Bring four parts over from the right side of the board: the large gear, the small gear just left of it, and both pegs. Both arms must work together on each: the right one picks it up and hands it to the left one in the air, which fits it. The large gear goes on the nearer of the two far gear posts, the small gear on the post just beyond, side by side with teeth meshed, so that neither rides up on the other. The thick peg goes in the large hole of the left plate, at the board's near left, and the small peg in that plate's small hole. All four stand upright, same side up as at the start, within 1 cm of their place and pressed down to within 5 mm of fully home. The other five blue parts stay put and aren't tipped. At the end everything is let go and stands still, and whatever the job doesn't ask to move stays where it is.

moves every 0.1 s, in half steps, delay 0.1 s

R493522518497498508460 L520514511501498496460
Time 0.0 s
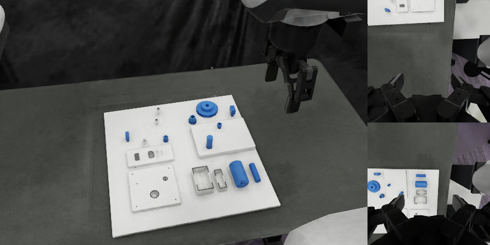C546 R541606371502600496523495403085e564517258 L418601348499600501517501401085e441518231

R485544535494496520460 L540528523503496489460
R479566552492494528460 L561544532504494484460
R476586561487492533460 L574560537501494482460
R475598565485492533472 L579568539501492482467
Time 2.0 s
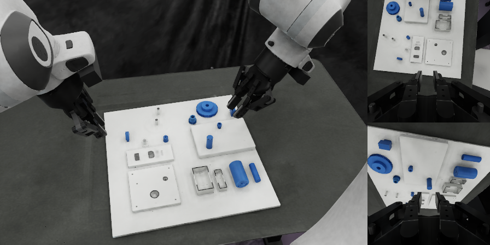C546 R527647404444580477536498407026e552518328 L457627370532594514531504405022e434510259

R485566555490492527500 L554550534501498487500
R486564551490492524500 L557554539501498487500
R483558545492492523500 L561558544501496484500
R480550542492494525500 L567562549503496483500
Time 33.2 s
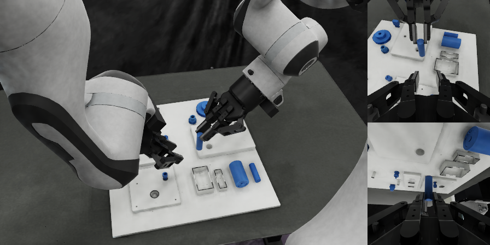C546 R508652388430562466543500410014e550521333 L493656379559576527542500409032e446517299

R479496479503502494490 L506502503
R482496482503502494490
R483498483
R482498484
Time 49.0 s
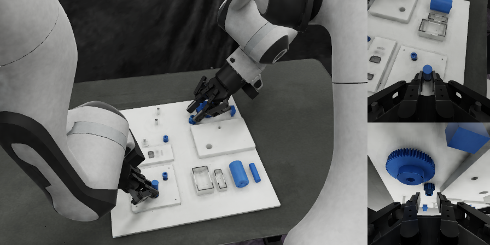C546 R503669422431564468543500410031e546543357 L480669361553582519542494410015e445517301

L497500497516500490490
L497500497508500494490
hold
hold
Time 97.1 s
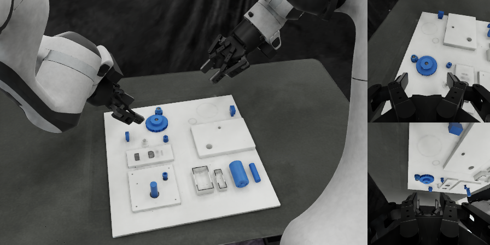C546 R513644433431564467543500410041e553537353 L467657413557578526543499410070e438526316

L500500508
L500500506
L499500504
hold
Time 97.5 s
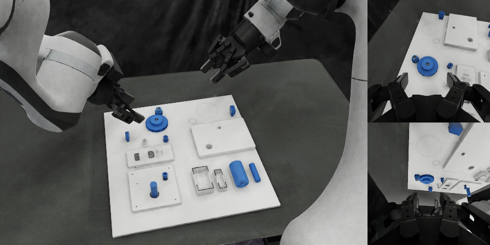C546 R513644433431564467543500410041e553537353 L467657414557578526543499410070e438526316

hold
hold
hold
hold
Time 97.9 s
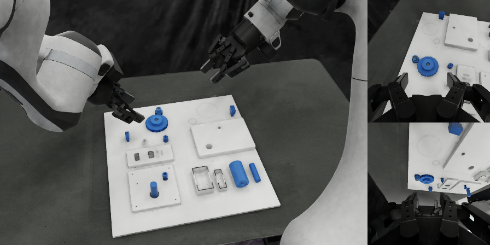C546 R513644433431564467543500410041e553537353 L467657414557578526543499410070e438526317

hold
hold
hold
hold
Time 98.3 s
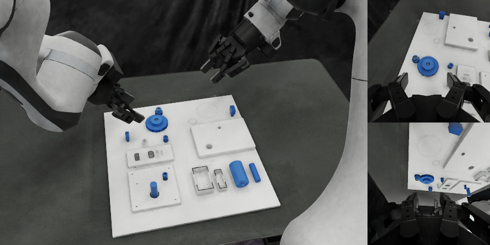C546 R513644433431564467543500410041e553537353 L467657414557578527543500410070e438526317

hold
hold
hold
hold
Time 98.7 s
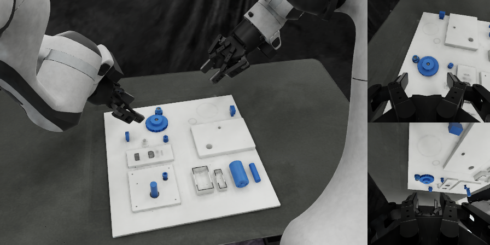C546 R513644433431564467543500410041e553537353 L467657414557578527543500410070e438526317

done
